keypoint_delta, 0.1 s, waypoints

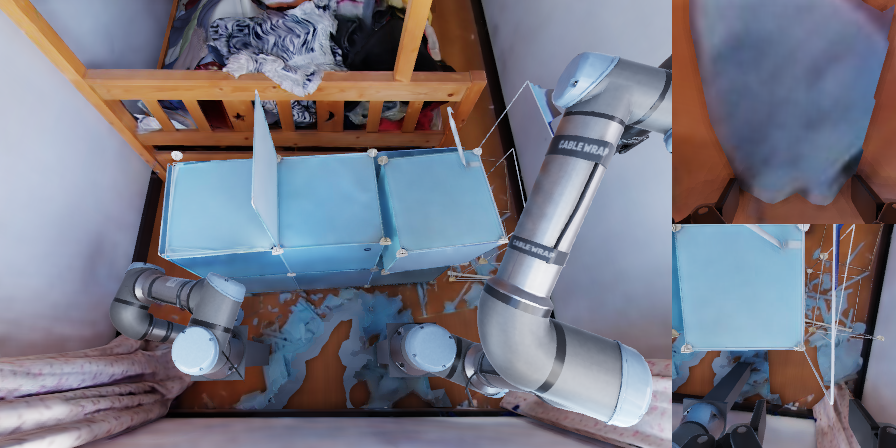R 531 636 401, 0 100 0, 99 0 13, 66. L -513 1785 222, 14 99 4, -26 0 97, 88. Camera 1786, 0 93 37, 100 0 0

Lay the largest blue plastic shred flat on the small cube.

R500500500495500499504500501 L496500499496500498497500498
